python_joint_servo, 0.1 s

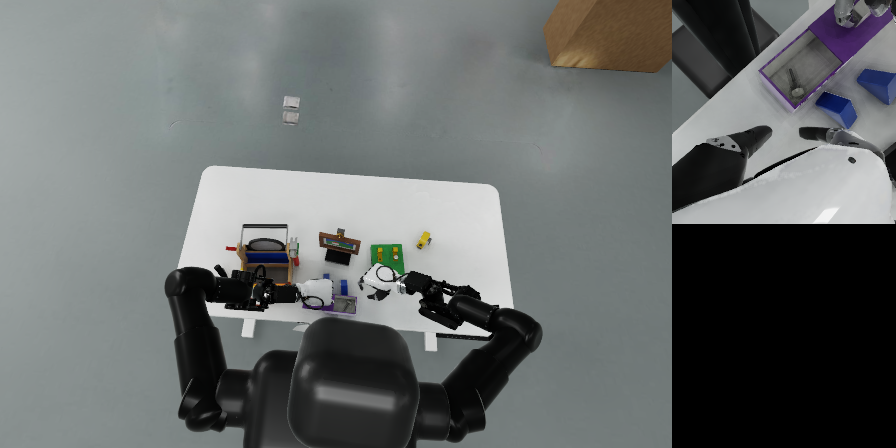R joints 57 -41 -7 92 -98 0 4, 313 -99 72, -32 39 -86, 73 68 3, 23, tips -19 118 200, -20 167 220, -32 110 174, -53 115 167, -72 125 156. L joints -71 21 30 -89 130 13 5, 286 56 57, -5 4 -100, 4 -100 -4, 25, tips 30 113 189, 33 175 200, 39 126 148, 60 131 142, 82 134 135. Camera 37 5 1247, 41 0 -91, 4 -100 1
right.servo_j([1.000, -0.711, -0.118, 1.607, -1.714, -0.002, 0.067])
right.gripper.move(0.023)
right.move_thumb(-0.019, 0.118, 0.200)
right.move_index(-0.020, 0.167, 0.220)
right.move_middle(-0.032, 0.110, 0.174)
right.move_ring(-0.053, 0.115, 0.167)
right.move_little(-0.072, 0.125, 0.156)
left.servo_j([-1.246, 0.368, 0.527, -1.553, 2.275, 0.223, 0.092])
left.gripper.move(0.025)
left.move_thumb(0.030, 0.113, 0.189)
left.move_index(0.033, 0.175, 0.200)
left.move_middle(0.039, 0.126, 0.148)
left.move_ring(0.060, 0.131, 0.142)
left.move_little(0.082, 0.134, 0.135)

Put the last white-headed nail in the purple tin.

right.servo_j([1.052, -0.751, -0.123, 1.489, -1.783, -0.011, 0.198])
right.gripper.move(0.032)
right.move_thumb(-0.019, 0.117, 0.200)
right.move_index(-0.020, 0.168, 0.220)
left.servo_j([-1.247, 0.368, 0.532, -1.553, 2.273, 0.214, 0.089])
left.gripper.move(0.000)
